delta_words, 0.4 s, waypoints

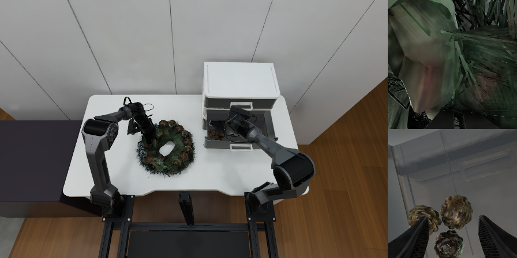R 151 863 485, -6 92 40, 95 17 -25, 47. L -187 990 498, 34 92 -22, -12 27 96, 1. Camera 1040, 1 87 49, 100 -1 0

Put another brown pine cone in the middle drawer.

R left 56 up 44 near 41 tipnear 4 cw 6 tipleft 5 open 1 L left 11 down 23 near 15 tipnear 3 cw 1 tipleft 2 open 2
